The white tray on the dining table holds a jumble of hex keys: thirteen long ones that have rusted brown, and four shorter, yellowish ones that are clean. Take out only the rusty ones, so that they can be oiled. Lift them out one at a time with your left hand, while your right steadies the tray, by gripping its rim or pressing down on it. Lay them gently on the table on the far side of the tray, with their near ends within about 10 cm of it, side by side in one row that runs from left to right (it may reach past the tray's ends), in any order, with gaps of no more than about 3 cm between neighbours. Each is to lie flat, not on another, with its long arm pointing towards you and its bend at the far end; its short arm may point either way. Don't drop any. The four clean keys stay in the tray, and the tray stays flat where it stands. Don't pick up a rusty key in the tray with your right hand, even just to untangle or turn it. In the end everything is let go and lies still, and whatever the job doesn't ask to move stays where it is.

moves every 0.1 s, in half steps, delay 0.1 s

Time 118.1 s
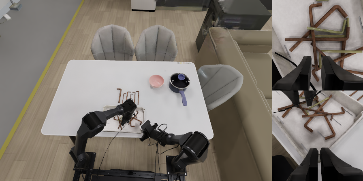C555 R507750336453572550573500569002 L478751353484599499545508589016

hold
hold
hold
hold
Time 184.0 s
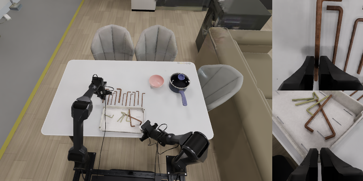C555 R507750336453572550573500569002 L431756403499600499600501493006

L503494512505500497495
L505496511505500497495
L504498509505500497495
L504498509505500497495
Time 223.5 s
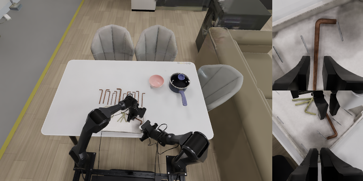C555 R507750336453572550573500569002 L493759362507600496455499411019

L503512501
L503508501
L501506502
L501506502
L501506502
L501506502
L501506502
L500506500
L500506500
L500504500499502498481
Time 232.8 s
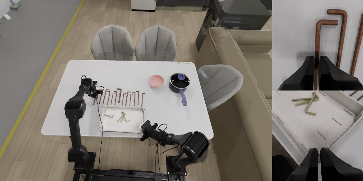C555 R507750336453572550573500569002 L413759408502600509600499493006

L497514499
L500508500
hold
L500504500501500502514
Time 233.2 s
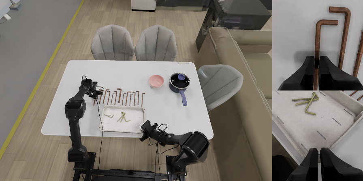C555 R507750336453572550573500569002 L413761408502600509600499493006

L500504500501500502508
hold
L501504497
L501504497
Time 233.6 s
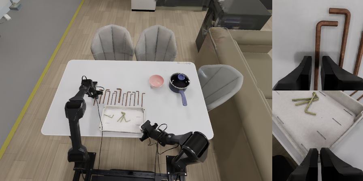C555 R507750336453572550573500569002 L412761408501600509600499493014

L501504497
L501504497
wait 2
R500492500 L499472498
R500482500504500503500 L499442498
R500482500 L499444498
R498468501507498506500 L500420500
R495456504509500509500 L500406500506500499500
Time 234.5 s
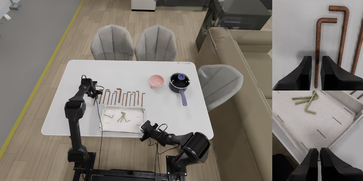C555 R508750336454574549573500569002 L412758407501600507600500493014

R493448508511500510500 L502402499506500499500
R488438512515500513500 L501410478
R487432515516500515500 L498420459
R485442516516500515500 L498444457
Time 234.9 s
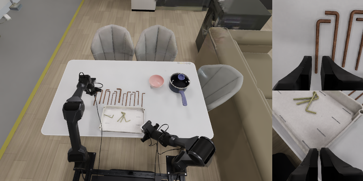C555 R509747334453573549573500569002 L413746406501600509600500493014

R483454517515500513500 L497466466
R484460518512500512500 L497482475
R484462518512500512500 L496486482
R483464517511500510500 L496486486502500499500
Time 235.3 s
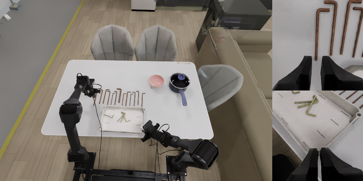C555 R509745334453572550573500569002 L412742399501600508600500493014

R484464518511500510500 L497484488
R485468516511500510500 L499486494
R486476513508500507500 L499486498
R491484509507500506500 L499486503
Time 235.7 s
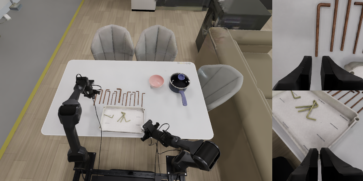C555 R508742335451570552573500568002 L412741397501600508600500493014

R494490505 L500488504
R496494502 L500488504
L500488504
L500488504
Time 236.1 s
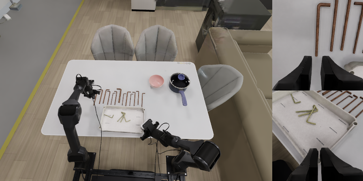C555 R507740336450567554573500568002 L412741397501600508600500493014

L500492504
L499494503
L499494503
L501496502
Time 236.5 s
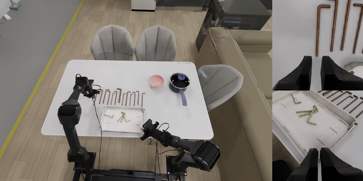C555 R507740336449567554573500568002 L412740397501600509600500493014

hold
hold
hold
hold
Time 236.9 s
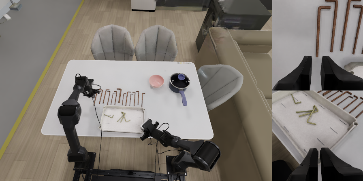C555 R507740336449567554573500568002 L412740398501600509600500493014

hold
hold
hold
hold
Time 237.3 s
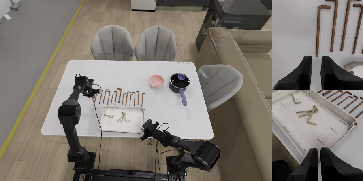C555 R507740336449567554573500568002 L412740397501600509600500493014

hold
hold
hold
hold
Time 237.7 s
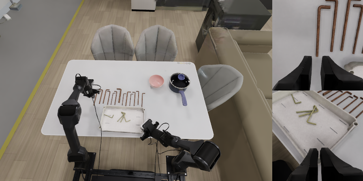C555 R507740336449567554573500568002 L412740397501600509600500493014

hold
hold
hold
hold
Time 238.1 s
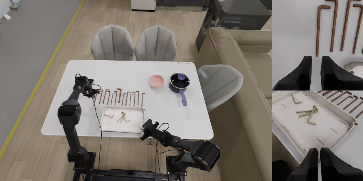C555 R507740336449567554573500568002 L412740397501600509600500493014

done
